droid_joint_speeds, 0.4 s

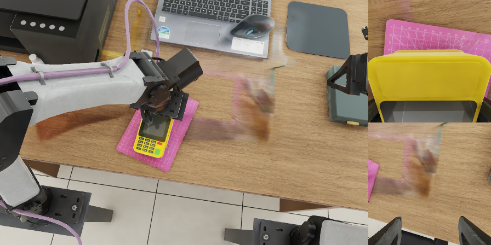R joints -7 84 89 -80 -17 -11, 298 -294 257, 28 27 -92, 15 -96 -23, 53. L joints -46 105 68 -41 -10 -38, 279 69 62, 27 -2 -96, -10 -99 -1, 76. Camera -3 8 714, 35 -1 -94, 14 -99 6

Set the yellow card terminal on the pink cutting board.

[0.00, 0.00, 0.00, 0.00, -0.01, 0.00, 0.40, 0.00, 0.00, 0.00, 0.00, 0.01, 0.00, 0.60]
